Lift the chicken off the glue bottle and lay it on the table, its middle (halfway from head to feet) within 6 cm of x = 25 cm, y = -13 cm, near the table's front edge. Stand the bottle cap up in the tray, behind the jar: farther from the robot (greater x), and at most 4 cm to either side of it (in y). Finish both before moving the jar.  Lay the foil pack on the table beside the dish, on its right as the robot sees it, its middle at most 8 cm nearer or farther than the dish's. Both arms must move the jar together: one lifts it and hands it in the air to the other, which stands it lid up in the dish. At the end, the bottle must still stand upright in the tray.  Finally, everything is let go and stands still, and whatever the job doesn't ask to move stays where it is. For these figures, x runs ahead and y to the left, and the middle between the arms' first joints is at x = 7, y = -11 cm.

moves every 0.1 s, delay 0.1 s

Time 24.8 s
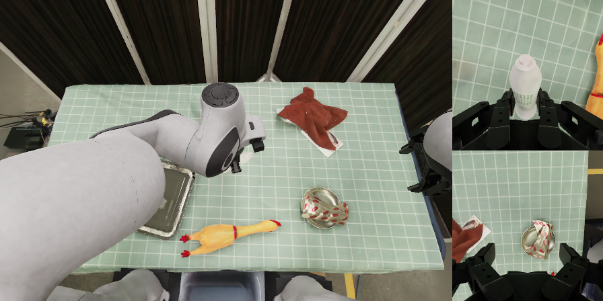C568 R608640295498600498494498400085e560550189 L503678314514599495521492402028e445548235

L445500497506500479490
L443500498506500479490
L441499499507500479490
L441499498506500478490
L443498498506500479490
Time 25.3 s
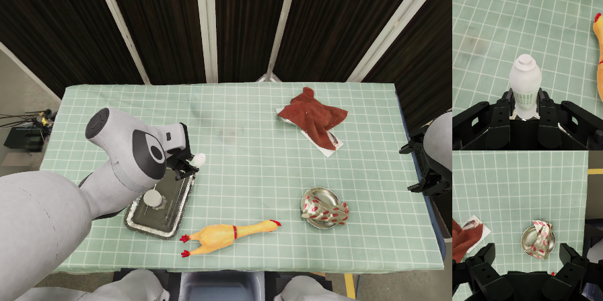C568 R608640295498600498494498400085e560550189 L473678312548588505519496402028e437546223

L443498500506501479490
L446503500506500480490
L447508501505500481490
L466521502504501485490
L482530503503501487490
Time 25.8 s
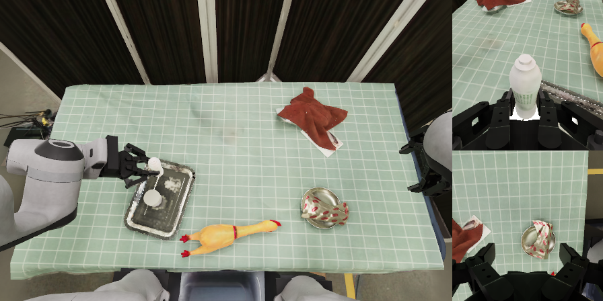C568 R608640295498600498494498400085e560550189 L444680311575565513518499402028e428547232

L497531503502500493490
L498523504
L499506504
L500501502
hold
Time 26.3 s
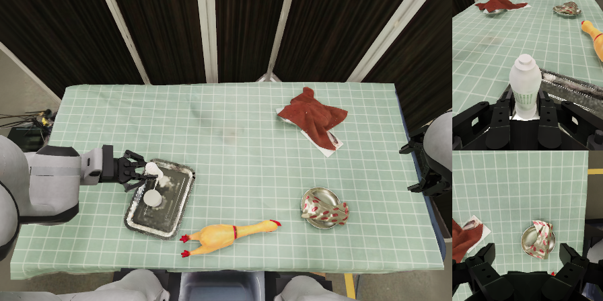C568 R608640295498600498494498400085e560550189 L442691311581557514517500401028e425552251

hold
hold
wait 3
L499507501
L499514501
L499517501
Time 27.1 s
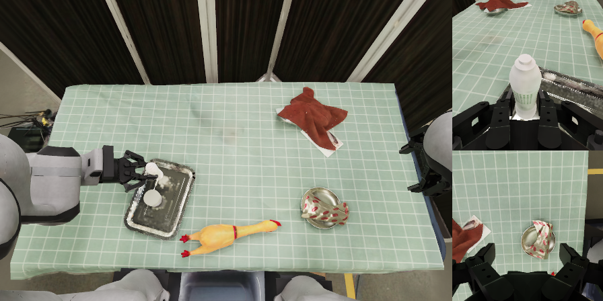C568 R608640295498600498494498400085e560550189 L442693311581557514518500402028e425553252

L500515501
L499509502
L499506501
L499502501
hold
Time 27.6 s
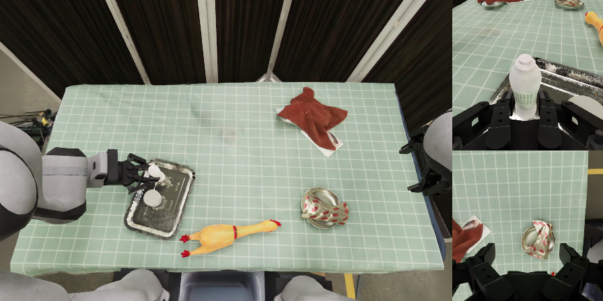C568 R608640295498600498494498400085e560550189 L442699311581557514517500402028e425556258

hold
hold
R493511496500502500500 L499500501500500500535
R487523492499504500500 L499500501500500500535
R480535489499505499500 L499499500500500500535
R479537489500505499500 L500499499500500500527
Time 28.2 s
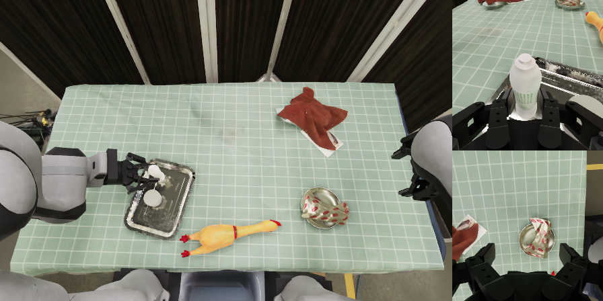C568 R604646293498600497490496401085e560550189 L441699312581557514518500402040e424556258

R479537488500505499494 L500499499500500500518
R479537487500506499494 L500499499500500500510
R479537488499506499494 L491493498
R479538488499506499500 L483488497
R480538489499506500500 L470480492500500499500
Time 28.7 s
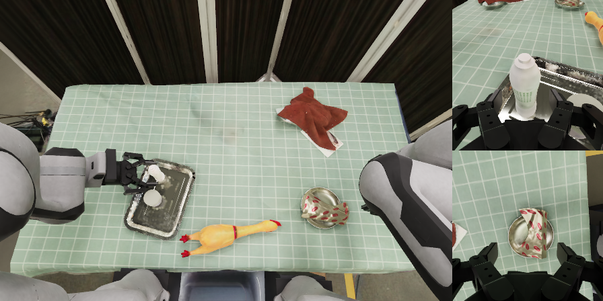C568 R592666287498600495480495402078e559550188 L440697311581558514518500402063e424556257

R480539490500506500500 L465477487500501497500
R482538491500505500500 L464488470500500496500
R483537491499505499500 L467500457500500496500
R491531495499504499500 L481513452500501497500
R496526499500503500500 L490516459501501497500
